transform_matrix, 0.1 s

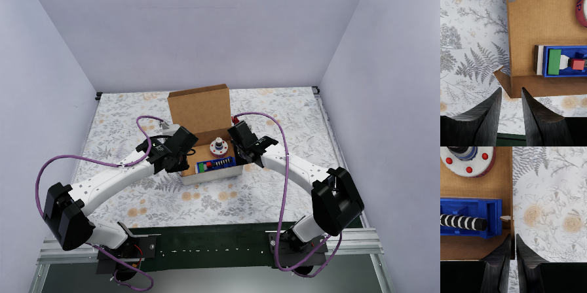R 300 -119 102, 55 10 -83, 18 -98 0, 5. L 257 116 142, 55 5 -83, 15 -99 3, 23. Camera -144 -28 913, 53 -1 -85, -3 -100 -1
right matrix: 0.813 0.185 0.552 0.300 0.154 -0.983 0.102 -0.119 0.562 0.002 -0.827 0.102; gripper: 0.005
left matrix: 0.822 0.146 0.551 0.257 0.140 -0.989 0.053 0.116 0.552 0.034 -0.833 0.142; gripper: 0.023

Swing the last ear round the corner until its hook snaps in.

right gripper: 0.000
left matrix: 0.811 0.188 0.554 0.255 0.159 -0.982 0.099 0.125 0.563 0.008 -0.826 0.139; gripper: 0.024
